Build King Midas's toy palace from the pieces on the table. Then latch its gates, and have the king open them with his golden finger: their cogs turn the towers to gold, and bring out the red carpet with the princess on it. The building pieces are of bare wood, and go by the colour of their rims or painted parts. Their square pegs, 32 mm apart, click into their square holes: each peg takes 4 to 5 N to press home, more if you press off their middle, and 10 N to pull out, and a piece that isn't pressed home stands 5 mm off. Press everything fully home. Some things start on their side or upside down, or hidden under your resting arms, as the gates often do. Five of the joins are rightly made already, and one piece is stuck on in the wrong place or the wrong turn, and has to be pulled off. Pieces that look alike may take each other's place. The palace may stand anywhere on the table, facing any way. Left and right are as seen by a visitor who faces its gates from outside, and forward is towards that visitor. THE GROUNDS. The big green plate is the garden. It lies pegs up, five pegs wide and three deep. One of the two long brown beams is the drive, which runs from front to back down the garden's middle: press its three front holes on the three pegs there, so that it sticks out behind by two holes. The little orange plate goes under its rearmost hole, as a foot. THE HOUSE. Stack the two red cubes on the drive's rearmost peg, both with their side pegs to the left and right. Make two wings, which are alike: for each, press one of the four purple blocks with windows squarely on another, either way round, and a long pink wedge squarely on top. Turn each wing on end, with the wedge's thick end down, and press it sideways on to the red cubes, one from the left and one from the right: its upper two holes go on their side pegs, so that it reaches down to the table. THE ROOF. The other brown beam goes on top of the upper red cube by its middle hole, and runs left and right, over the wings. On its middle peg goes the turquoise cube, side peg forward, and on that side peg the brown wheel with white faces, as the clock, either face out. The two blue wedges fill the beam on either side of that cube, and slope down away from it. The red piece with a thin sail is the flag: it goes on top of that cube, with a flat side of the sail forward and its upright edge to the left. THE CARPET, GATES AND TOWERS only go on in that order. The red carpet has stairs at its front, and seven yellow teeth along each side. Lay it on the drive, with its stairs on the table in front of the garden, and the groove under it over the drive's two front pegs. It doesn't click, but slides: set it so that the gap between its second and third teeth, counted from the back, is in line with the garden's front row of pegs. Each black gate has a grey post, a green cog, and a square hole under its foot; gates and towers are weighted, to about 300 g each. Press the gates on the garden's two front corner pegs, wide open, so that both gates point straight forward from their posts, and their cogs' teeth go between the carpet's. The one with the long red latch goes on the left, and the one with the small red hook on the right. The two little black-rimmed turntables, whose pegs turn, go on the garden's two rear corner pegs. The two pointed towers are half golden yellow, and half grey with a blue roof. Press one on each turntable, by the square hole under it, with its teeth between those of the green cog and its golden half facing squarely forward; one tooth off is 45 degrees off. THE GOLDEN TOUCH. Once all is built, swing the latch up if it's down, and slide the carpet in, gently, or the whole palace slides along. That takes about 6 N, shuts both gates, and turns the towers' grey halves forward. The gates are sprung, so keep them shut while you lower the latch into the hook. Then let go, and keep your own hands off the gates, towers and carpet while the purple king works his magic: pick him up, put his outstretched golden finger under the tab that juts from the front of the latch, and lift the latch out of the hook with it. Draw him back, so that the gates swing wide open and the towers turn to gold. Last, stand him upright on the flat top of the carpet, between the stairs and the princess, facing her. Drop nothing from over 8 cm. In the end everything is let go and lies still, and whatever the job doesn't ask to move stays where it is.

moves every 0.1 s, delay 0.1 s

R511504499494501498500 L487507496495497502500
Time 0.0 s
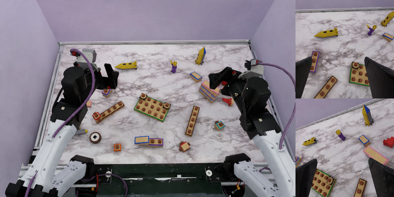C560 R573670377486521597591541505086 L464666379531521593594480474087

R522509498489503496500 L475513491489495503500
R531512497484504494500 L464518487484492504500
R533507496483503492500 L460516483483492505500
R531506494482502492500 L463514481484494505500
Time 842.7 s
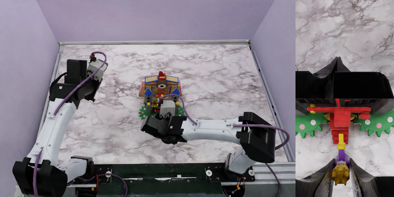C560 R521725345498574567600500503023 L447691370513575565589520459000

R501502499
hold
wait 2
R501503502502500500490
R500505504503500499490
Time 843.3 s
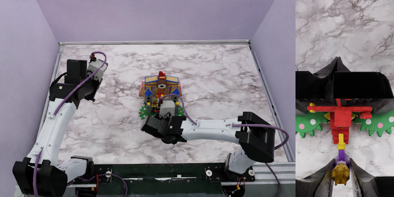C560 R521725345498575566600500503023 L447691370513575565589520459000

R499504508503500499490
R498501512503500499490
R499498514
R499496515
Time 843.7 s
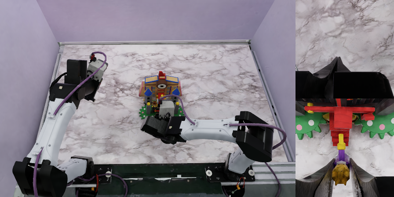C560 R521727346499575566600499503023 L447691370513575565589520459000

R498496513
R497496511
R496495508
R496493507
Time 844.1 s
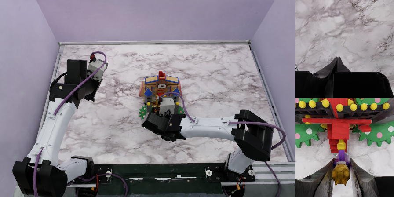C560 R522728349500574567600498503023 L447691370513575565589520459000

R496490505
R496487504
R495484504
R495480504
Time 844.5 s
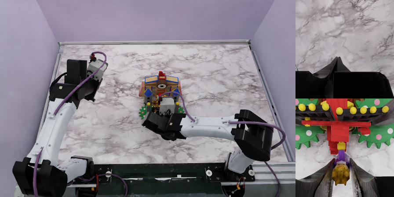C560 R522727350500574567600497504023 L447691370513575565589520459000

R496478504
R497478503
R498478502
R498476501
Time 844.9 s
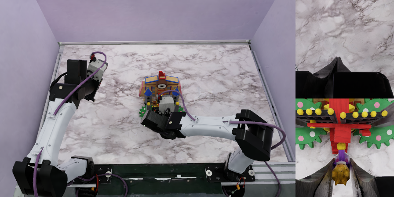C560 R521726350500574567600497504023 L447691370513575565589520459000

R497475501
R498474501502501503490
R498473500502501503490
R497472500502501503490
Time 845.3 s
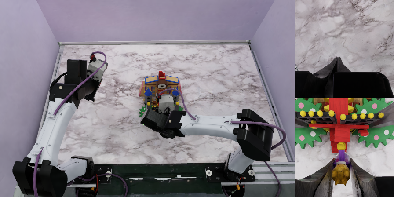C560 R521724350501575567600496504023 L447691370513575565589520459000

R497472497502501503490
R496473494502501504490
R497476485503501504490
R497477478503501504490
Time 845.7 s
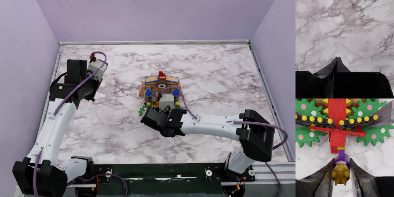C560 R522721350502575566600495503023 L447691370513575565589520459000

R496478472503501504490
R498479473504502504490
R501480478504503504490
R501480487505503504490
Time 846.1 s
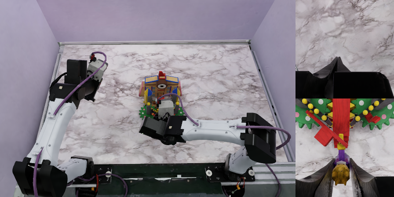C560 R521720341500576565600496506023 L447691370513575565589520459000

R502481490505504503490
R502482492505503503490
R502483491505503502490
R501482492505502503490
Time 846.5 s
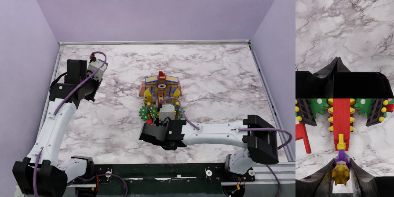C560 R521719337499576565600497504023 L447691370513575565589520459000

R501482493505502503490
R500482495505502503490
R500481496505502502490
R500481496505502502490
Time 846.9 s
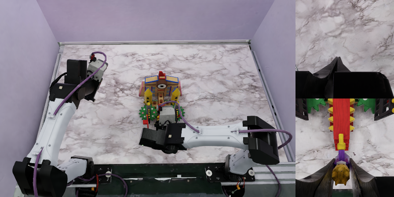C560 R521719334500576565600497504023 L447691370513575565589520459000

R500481498505502502490
R500482500505501503490
R500483501505501503490
R499483502505501503490
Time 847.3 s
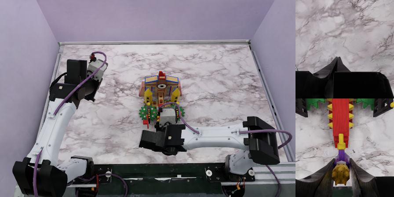C560 R521719333500576565600497503023 L447691370513575565589520459000

R499483502505501502490
R499483502505501502490
R499483502505501502490
R499483502505501502490
R499483502505501503490
R499485502504501503490
R500487502503501502490
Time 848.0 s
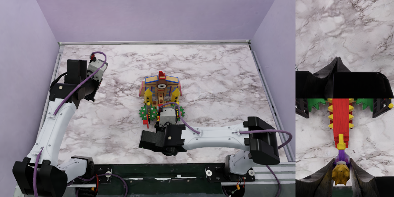C560 R521718333500575566600497503023 L447691370513575565589520459000

R500488502503500502490
R500488501503500502490
R500488502503500502490
R500488502503500502490
R500489502503500502490
R500489501503500501490
R500489501503500501490
R500489502503500501490
R499489502503500502490
R499489502503500502490
R499489502503500502490
R499489502503500502490
R499489502503500501490
R499490501503500501490
R499492501
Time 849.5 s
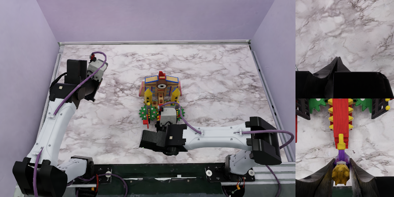C560 R521716333499574567600498503023 L447691370513575565589520459000

R500495500
R501496500
R500496500
R500496500
R500497510
R499498521
R498498530501500502490
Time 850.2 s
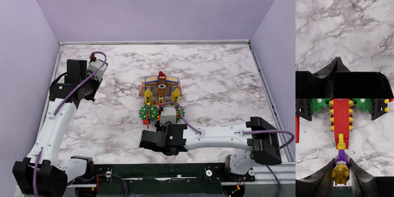C560 R521715334500573568600498503023 L447691370513575565589520459000

R498499533
R496500526
R495502519499498502490
R495503515499497502490
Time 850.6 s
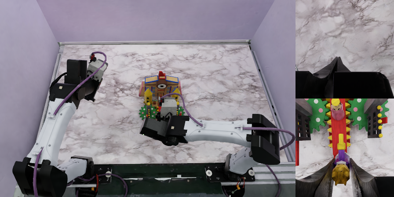C560 R522715343501572569600498501023 L447691370513575565589520459000

R495504513498498502490
R495505512498498502490
R495506510497498501490
R495506507497498501490
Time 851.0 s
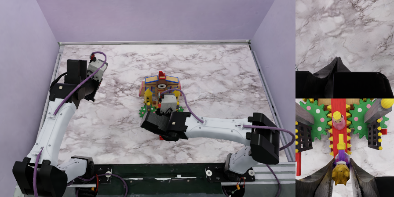C560 R521714347500571570600499501023 L447691370513575565589520459000

R495510504497498501490
R494513502497498501490
R494515501497498502490
R496515500497499501490
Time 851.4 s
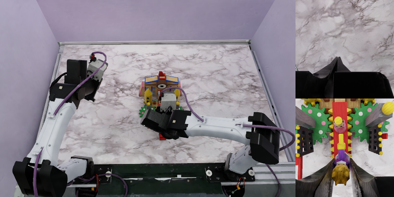C560 R521714348499571571600499502023 L447691370513575565589520459000

R498516499497499500490
R499515499496499499490
R500514499496499499490
R500514499496499499490
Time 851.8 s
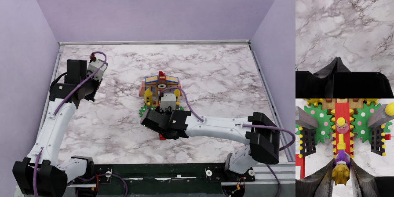C560 R520714349498571571600501502023 L447691370513575565589520459000

R500514499496499499490
R500514499496499499490
R500514499496499499490
R500514499496499499490
R500513499497499499490
R500510498
R499505499
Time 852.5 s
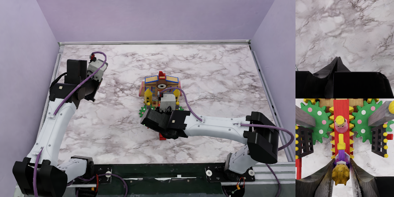C560 R520717349498572569600500503023 L447691370513575565589520459000

R499501499
R499501500
hold
hold
